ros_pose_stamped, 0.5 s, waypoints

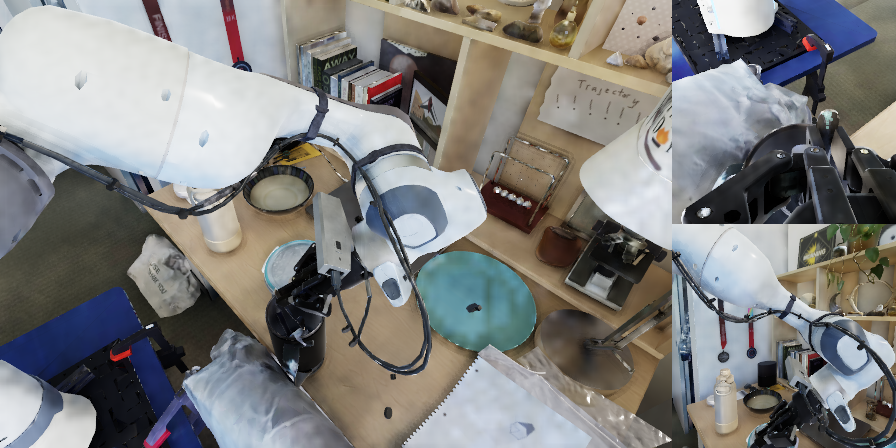R 425 -139 211, -65 46 -61, 57 82 1, 14. Camera 273 -454 744, 44 53 -72, 77 -64 0
pose: {position: {x: 0.4252, y: -0.1390, z: 0.2106}, orientation: {x: -0.265, y: -0.857, z: -0.138, w: 0.419}}
gripper: {position: 0.0141}

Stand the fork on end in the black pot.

pose: {position: {x: 0.4269, y: -0.1479, z: 0.1817}, orientation: {x: -0.270, y: -0.861, z: -0.123, w: 0.412}}
gripper: {position: 0.0000}
